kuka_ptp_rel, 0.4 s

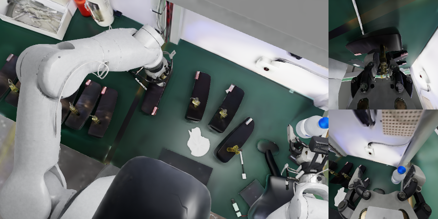R joints -86 -76 121 -128 -50 -26 60, 458 -347 270, 94 24 -25, 25 -97 -1, 120. L joints 149 75 -118 -80 -153 39 -3, 461 130 96, -2 -25 -97, 95 -32 6, 15. Camera 187 2 1227, 15 7 -99, 41 -91 0

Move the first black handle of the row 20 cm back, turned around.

L: PTP_REL {A1 -0.11, A2 0.31, A3 0.43, A4 0.08, A5 -0.05, A6 -0.12, A7 -0.43}
L: GRIP(0.0)
